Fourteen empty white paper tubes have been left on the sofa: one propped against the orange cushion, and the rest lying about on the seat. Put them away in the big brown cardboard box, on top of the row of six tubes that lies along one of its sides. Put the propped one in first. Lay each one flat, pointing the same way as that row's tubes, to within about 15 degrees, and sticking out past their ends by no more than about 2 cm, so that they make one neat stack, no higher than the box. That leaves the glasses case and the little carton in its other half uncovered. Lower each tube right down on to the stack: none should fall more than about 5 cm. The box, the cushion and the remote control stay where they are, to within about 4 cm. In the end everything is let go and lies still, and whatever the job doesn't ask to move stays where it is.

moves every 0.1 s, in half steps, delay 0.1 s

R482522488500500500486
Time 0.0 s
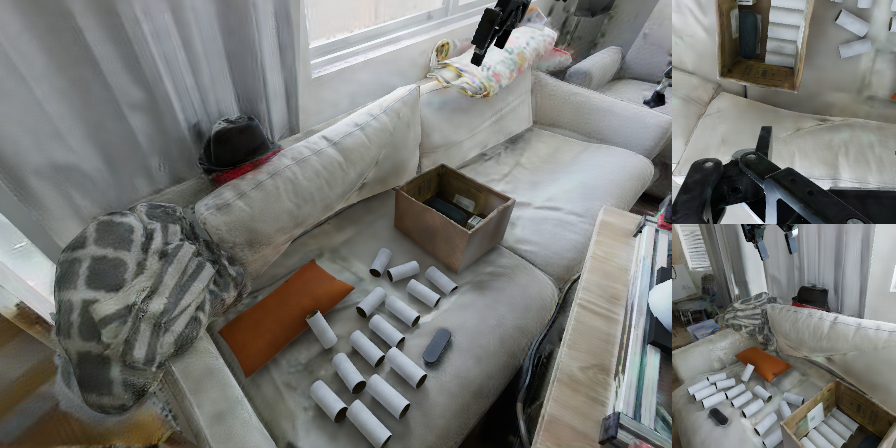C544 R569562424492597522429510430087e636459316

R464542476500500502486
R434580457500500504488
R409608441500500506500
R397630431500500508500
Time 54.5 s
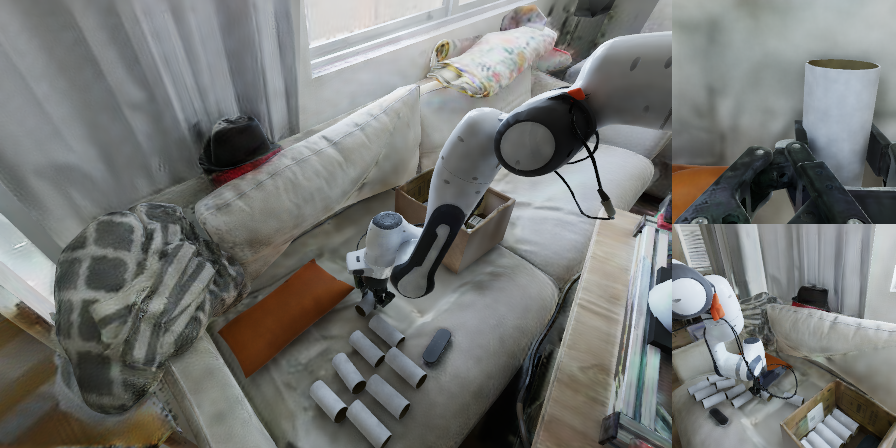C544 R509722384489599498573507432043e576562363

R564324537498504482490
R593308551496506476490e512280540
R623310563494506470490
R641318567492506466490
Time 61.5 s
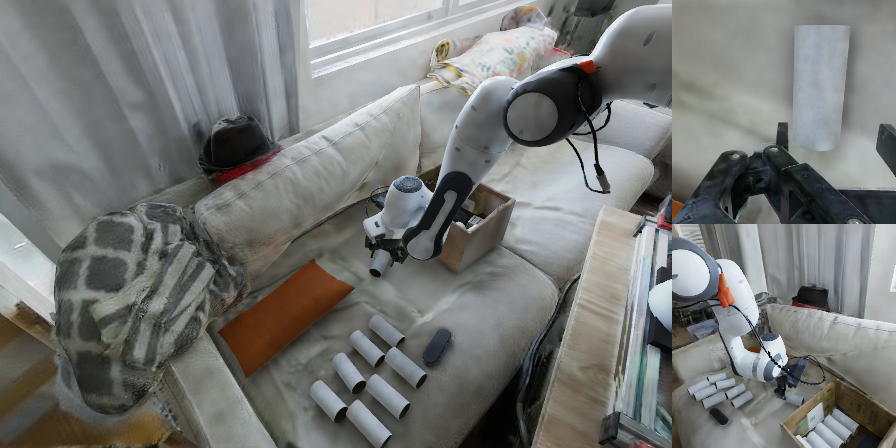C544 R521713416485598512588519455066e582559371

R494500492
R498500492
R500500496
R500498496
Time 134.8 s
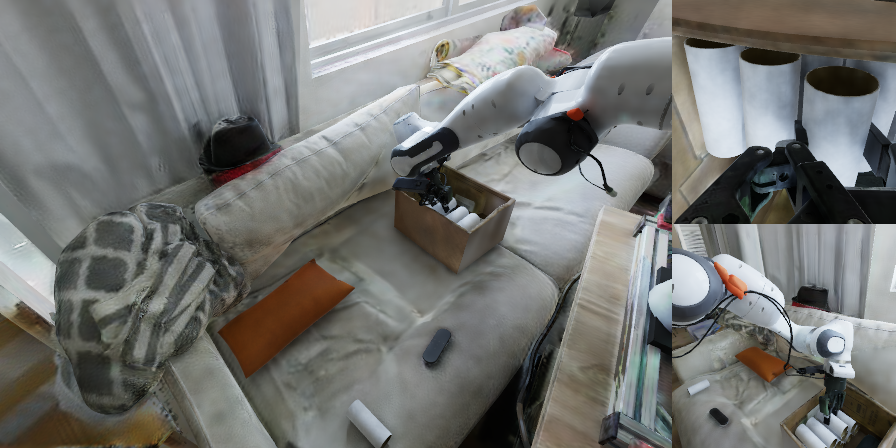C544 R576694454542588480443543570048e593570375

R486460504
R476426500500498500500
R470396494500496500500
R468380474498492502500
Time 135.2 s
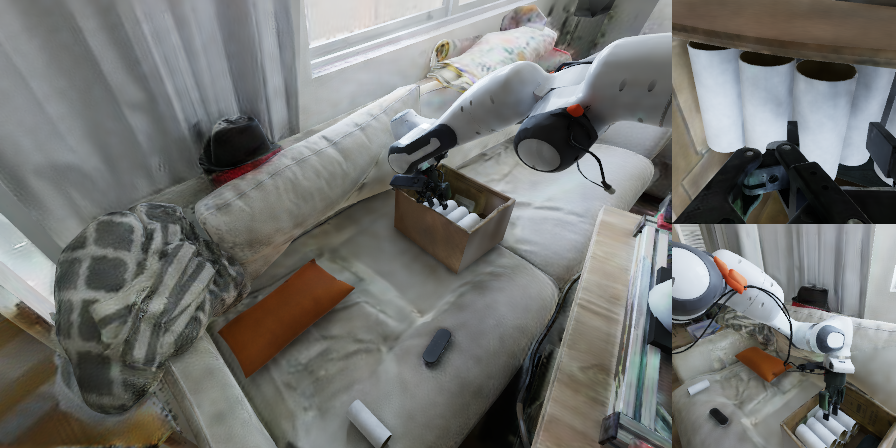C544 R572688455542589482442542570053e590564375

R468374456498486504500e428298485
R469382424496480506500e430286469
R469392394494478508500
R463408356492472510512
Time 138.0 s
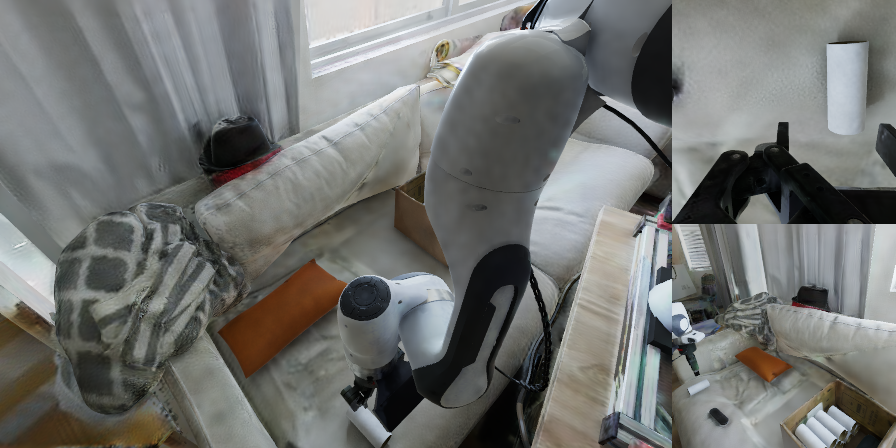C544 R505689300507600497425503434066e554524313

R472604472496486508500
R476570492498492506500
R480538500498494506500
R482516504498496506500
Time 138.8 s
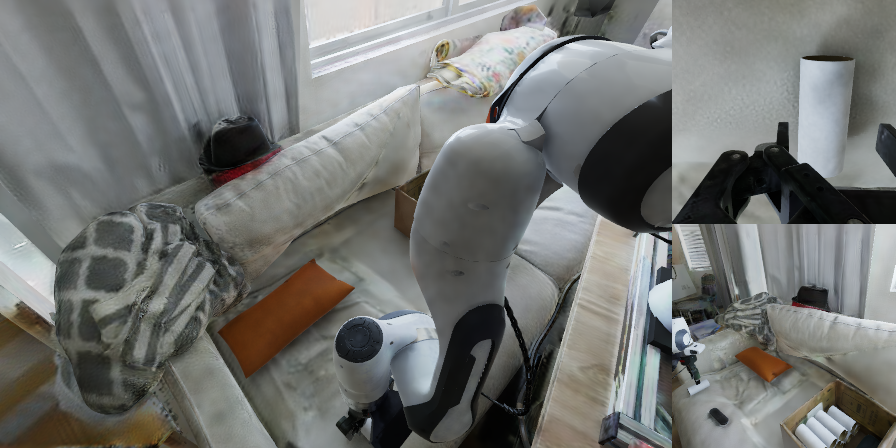C544 R502700297505600497427501431066e552536311

R500504504
R502502504
R502502504
hold
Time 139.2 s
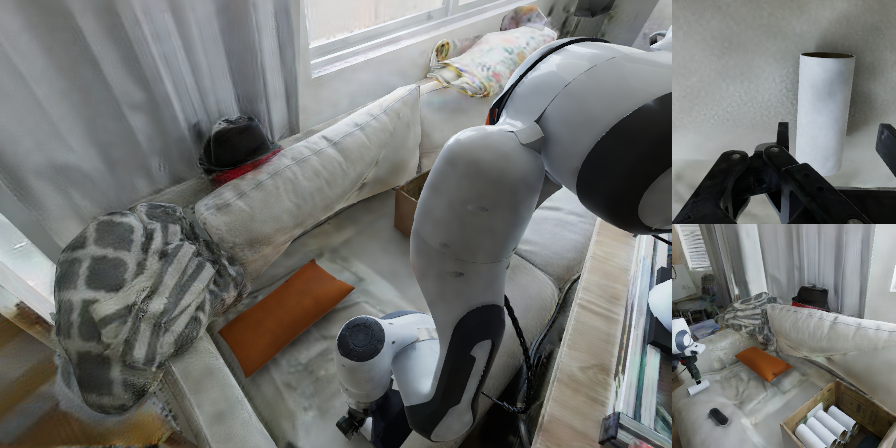C544 R502700297503600497428500431066e552537311

hold
hold
hold
hold
hold
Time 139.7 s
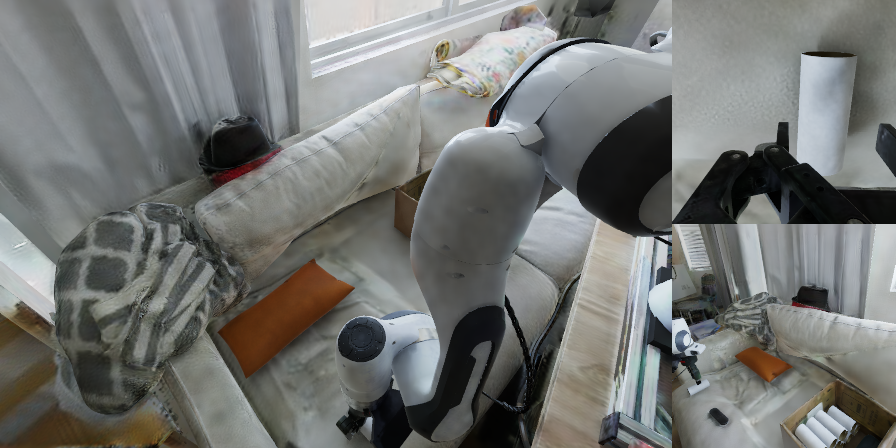C544 R502700297503600497428500431066e552537311

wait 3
R502522498
R502548494
R500566494
R494580494
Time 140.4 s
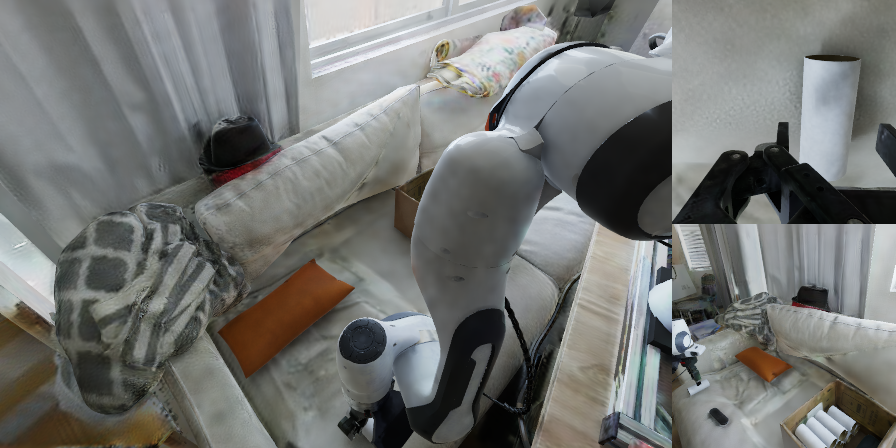C544 R503705297504600497428501431066e552541310

R490568496
R486554496
R484534498500502502460
R482520498500502502460
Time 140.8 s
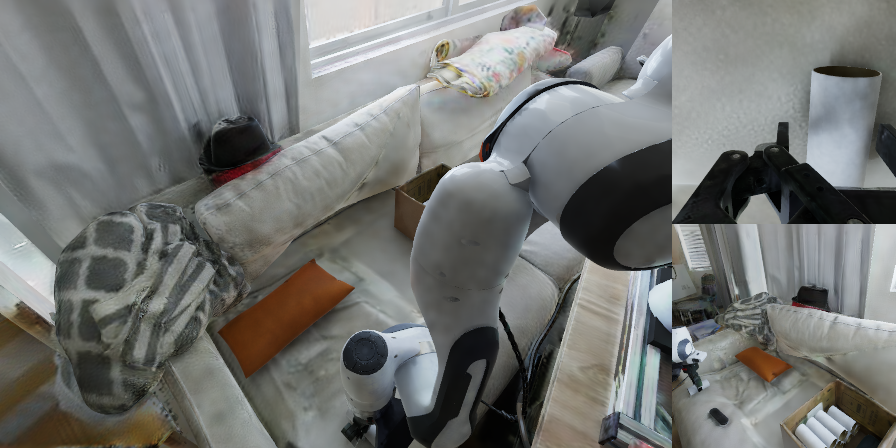C544 R504711297504600497428501431063e552546310

R484512498500500502460
R488508498500500502460
R494480500500500500460
R498452502500500500460
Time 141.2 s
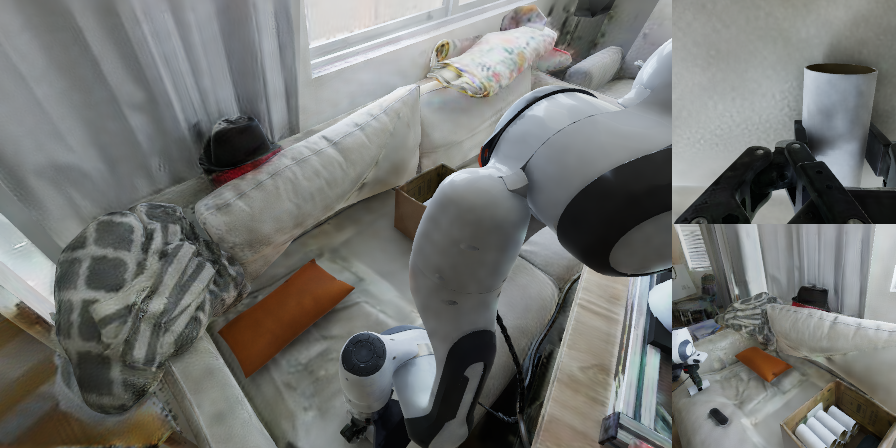C544 R502712297504600497428500431043e552546310

R506406518500504500460
R516364534500508498490
R539340570500518496490
R559330599500526492490
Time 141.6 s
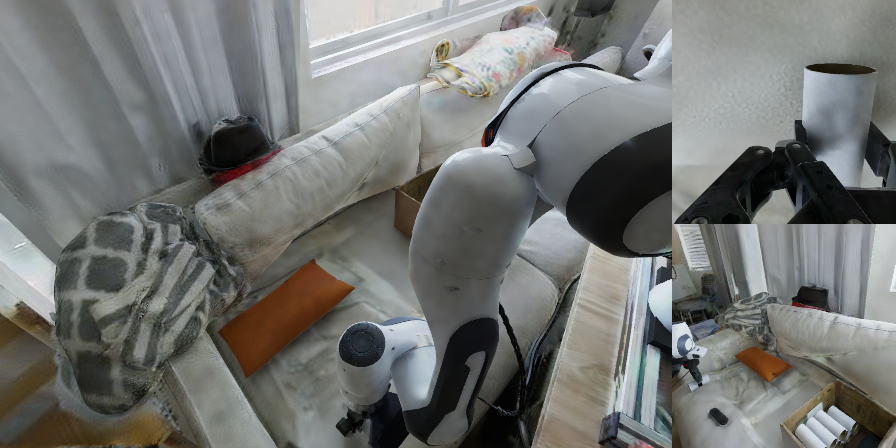C544 R500698302502600497425500434043e553534314

R581342629500534492490
R595360643500538490490
R604380649500542490490
R602392649500544490490
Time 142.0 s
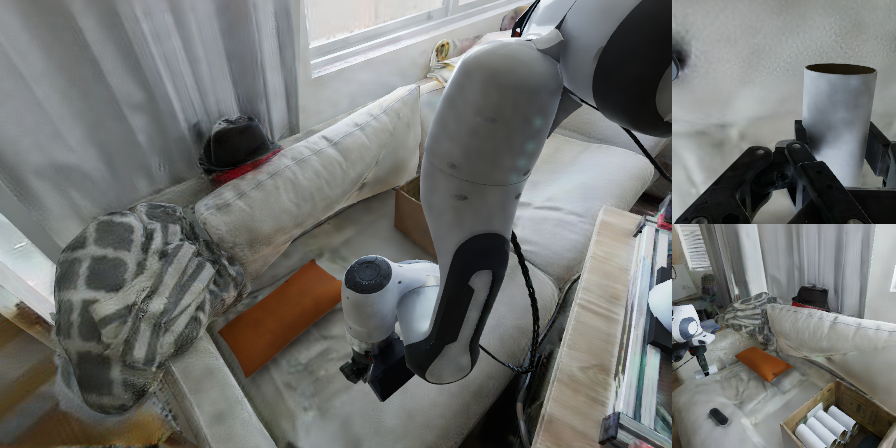C544 R508682322504600498416502446043e557518323

R600404647500546490490
R596412647500548490490
R596420647500548490490
R594424647498550490490
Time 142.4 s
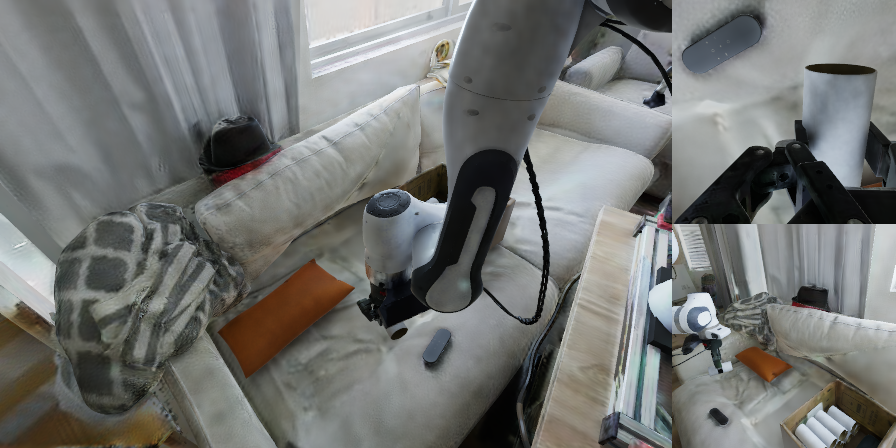C544 R521670351507600499405506471043e565505337

R591430645498552490490
R592436647498554488490e563444557
R590442647498554488490e559456551
R587448645496552488490
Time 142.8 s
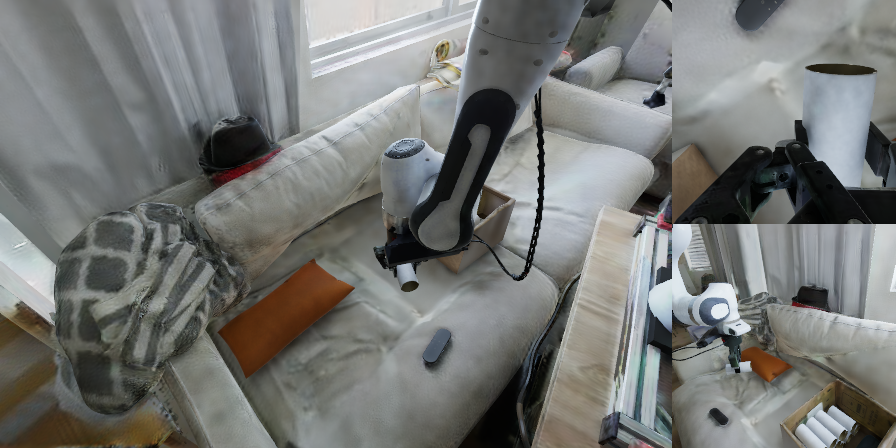C544 R534663377510599497401510499043e573499347

R581454645496552490490
R578460649496552490490
R576468655496552492490
R574476657494552492490
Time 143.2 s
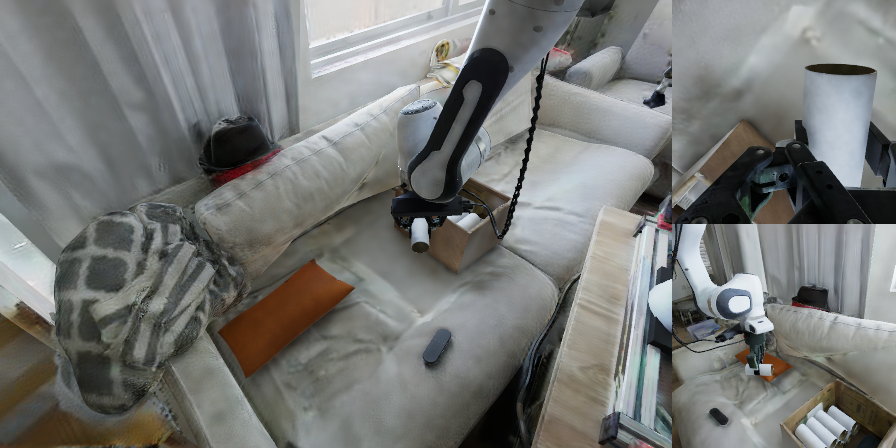C544 R547657402513599494404514525043e581498355

R572484659494552492490
R570496661494552490490
R568512663494552490490
R564524665494550490490
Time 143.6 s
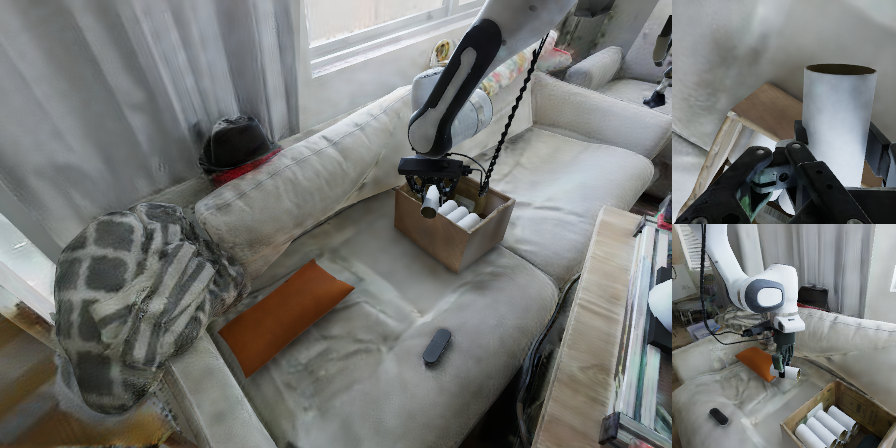C544 R558654424514599490413517546043e586501363

R556542663494546492490
R550554664496544492490
R536574648496538492490
R523588632496534492490
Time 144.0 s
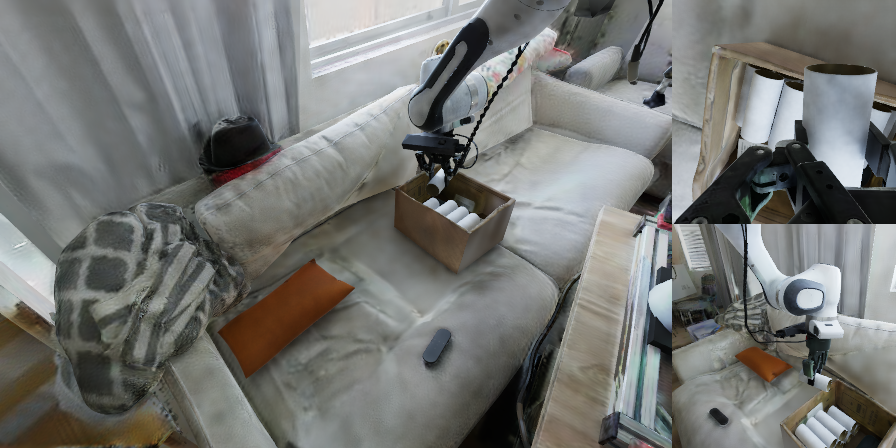C544 R568659450514598486426520564043e590516374

R507606606496530492490
R499618586496526494490
R493630562496522494490
R492634548496522496490
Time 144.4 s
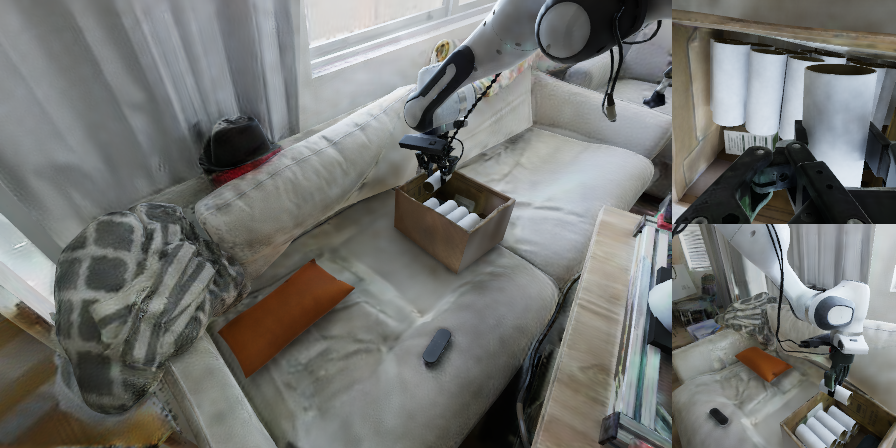C544 R569671460515597483433522571043e592535380

R496628532498516496490
R500618522498512498490
R502592514500510500490
R506568512500508500490
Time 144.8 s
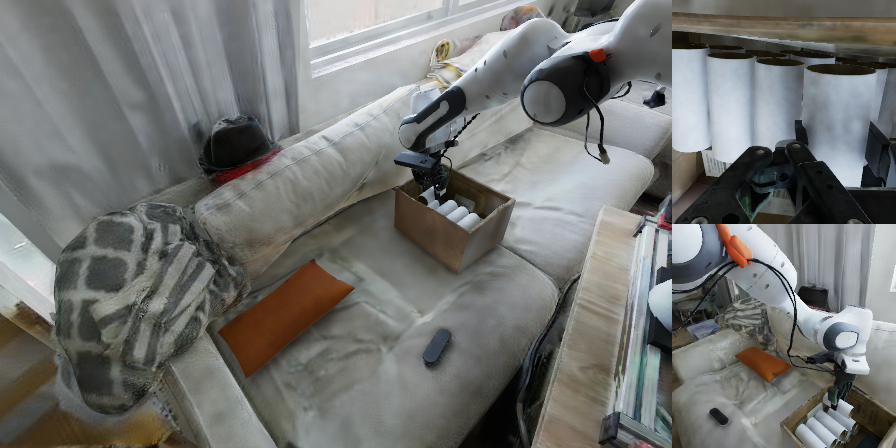C544 R568689462516597482436524573043e595557381

R506538512500508500490
R506516512500508500490
R510504512500508500490
R512498510498508498490
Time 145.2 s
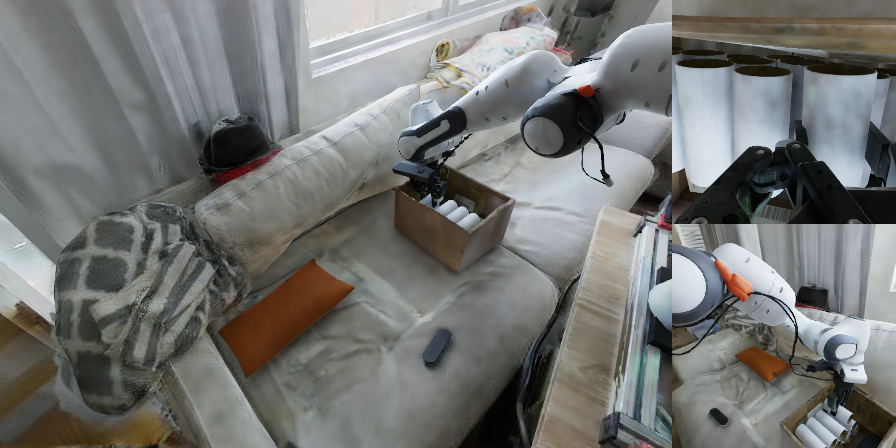C544 R567694462515597482436523573043e599568379

R514496506498508498490
R516498506498508498490e516518500
R514500506
R510500506
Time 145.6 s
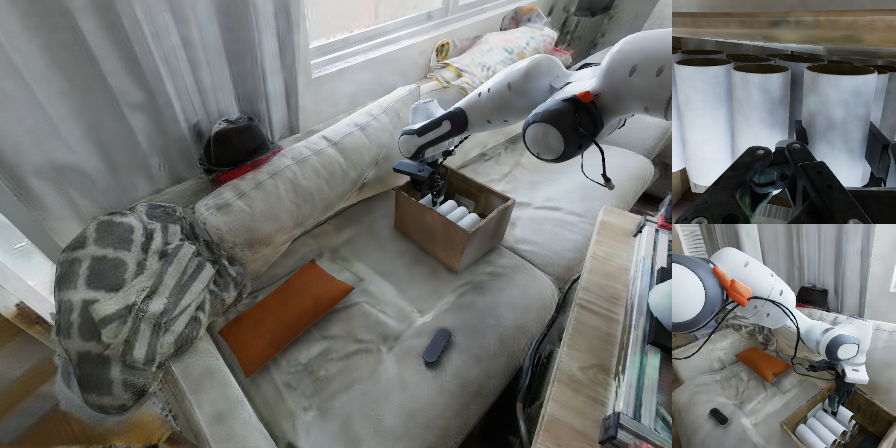C544 R569694463515597481439524575043e600570379

R502498504
Re498496500
R496498500
hold
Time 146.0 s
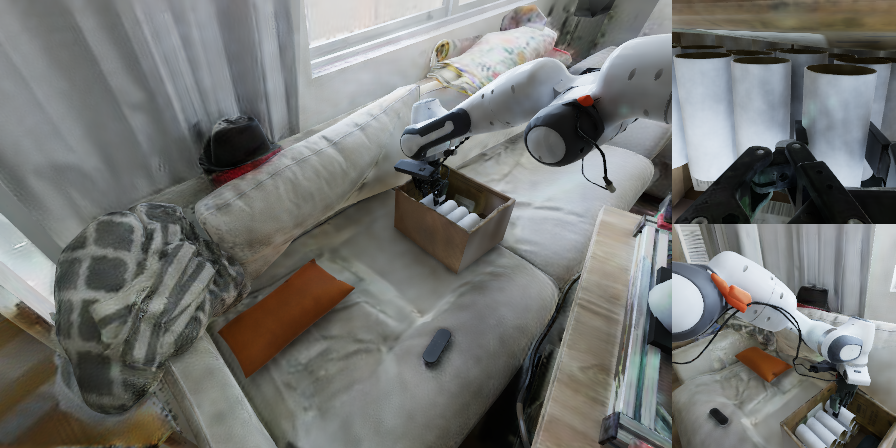C544 R569694463515597481439524576043e601572379

hold
hold
hold
R502500498500500500514
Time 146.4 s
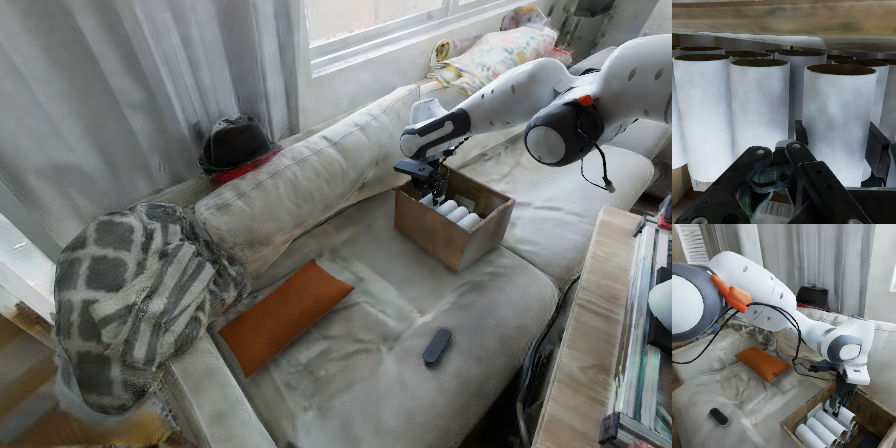C544 R568694463515597481439524576043e601572379

R502498498500500500510
R500476500500500500510
R498454504
R498422504
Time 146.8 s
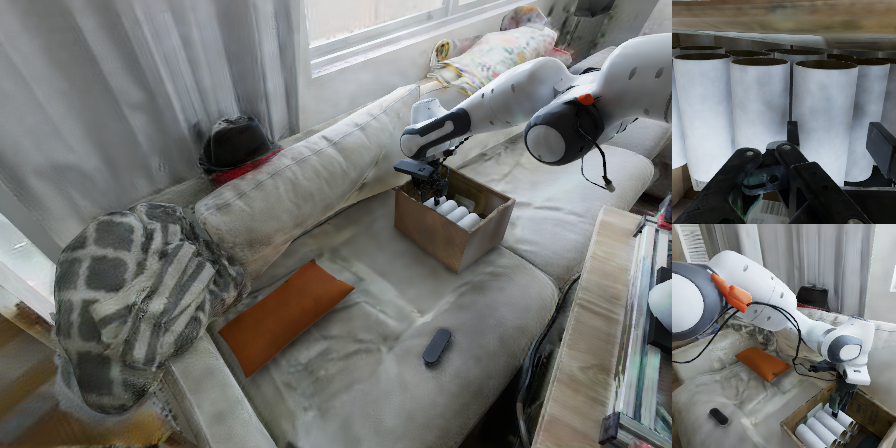C544 R569692465515597482440523576053e600566380

R500398500502498502500
R508386492504498506534
R518384478506496508534
R532382462508498512531
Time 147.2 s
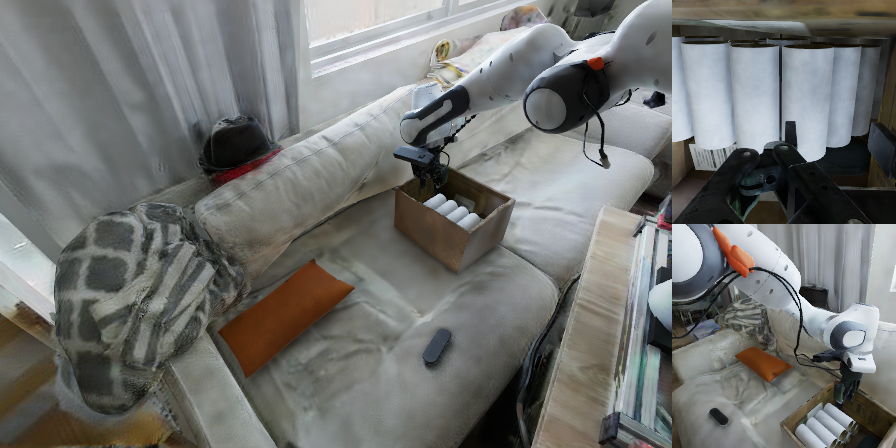C544 R567680469513598487439518577066e597552382

R543382446510498514522
R557378427510500516512
R569378407508500516500
R571394397504500512500
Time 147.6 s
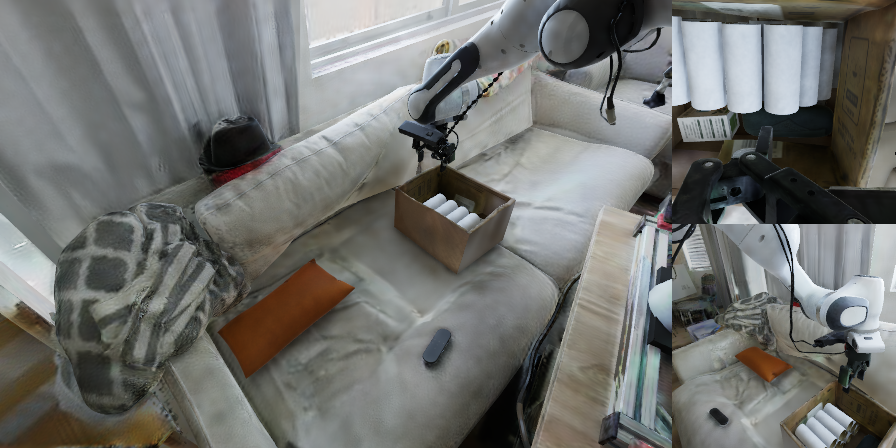C544 R568660474504600499437503577088e596528382

R563410397500500508500
R543438420500500506500
R523456448502500506500
R514474466502500506500
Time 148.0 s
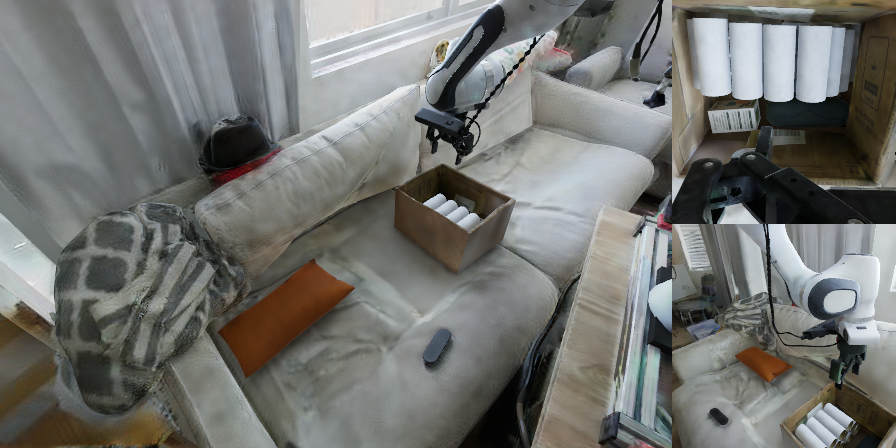C544 R575650464502600499437502578088e598510378

R510486478
R510490486
R508490492
R508490494
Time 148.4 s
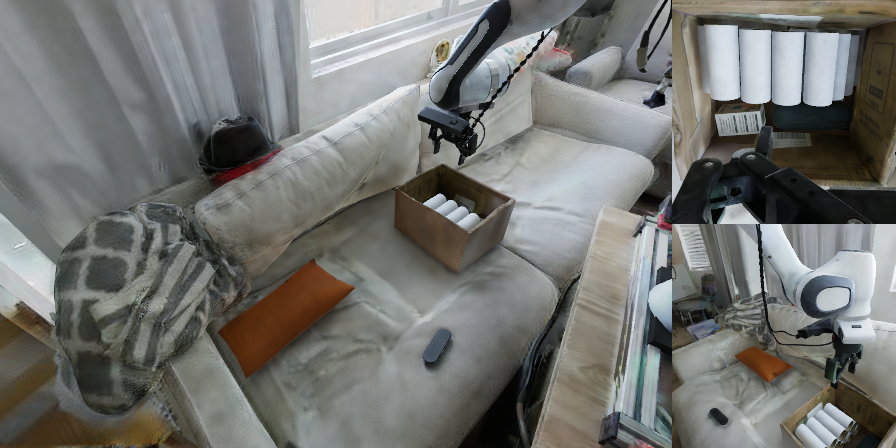C544 R575650462501600499437501578088e599507377

R506490496
R504492500
R504496502
hold
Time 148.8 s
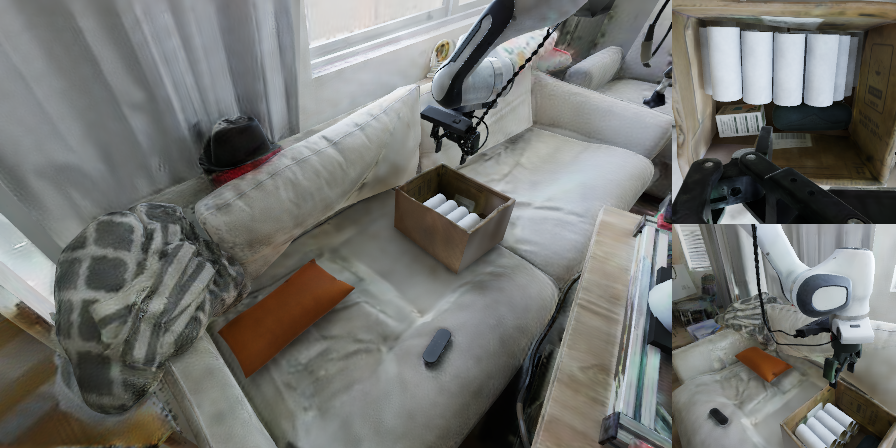C544 R576648461500600499437500578088e599505376

R502502504
R500504502
R500504502
R500504502
R500504502
R498504502
R498504502
R498504502
R500504502
R500504502
R500504502
R500504502
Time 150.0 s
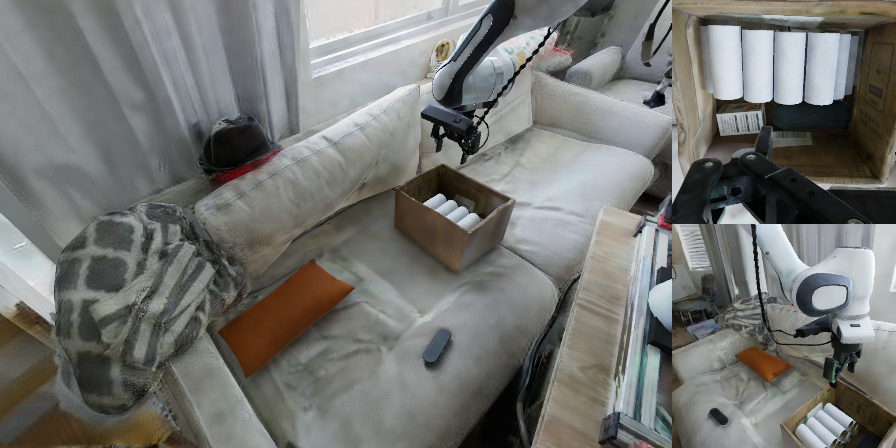C544 R576648461500600499437500577088e599505376

R498502504
R498500504
R498500504
R498500504
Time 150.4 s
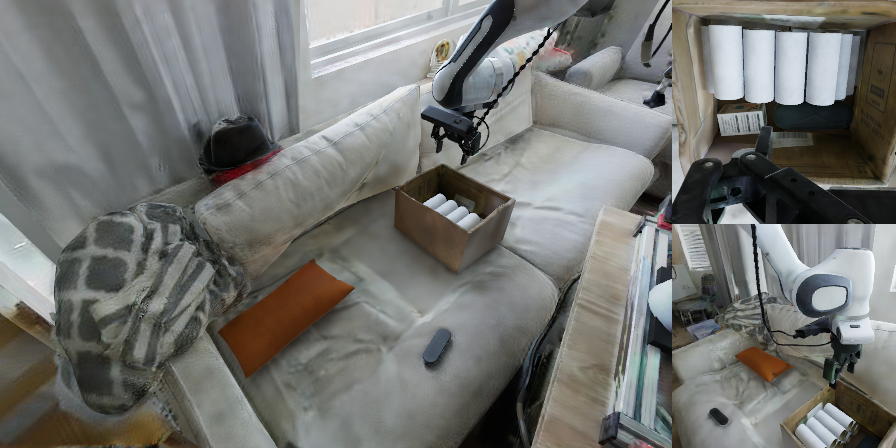C544 R576648461500600499437501577088e599505376

R498500504
R498500504
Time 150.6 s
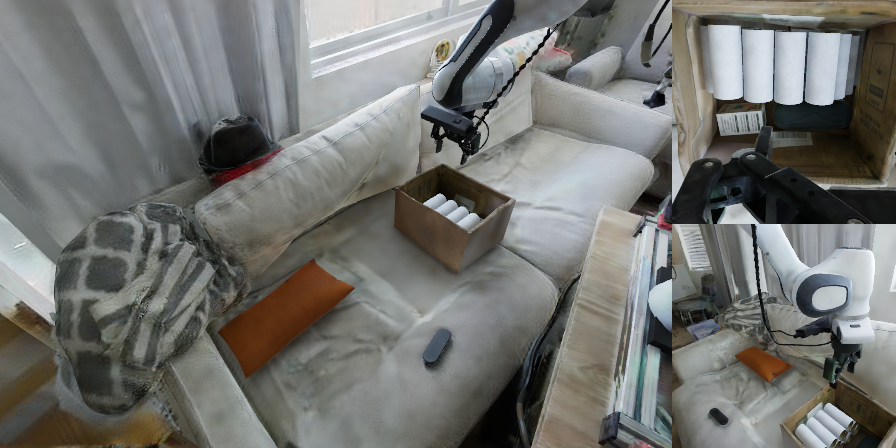C544 R576648461500600499437500577088e599505376

done
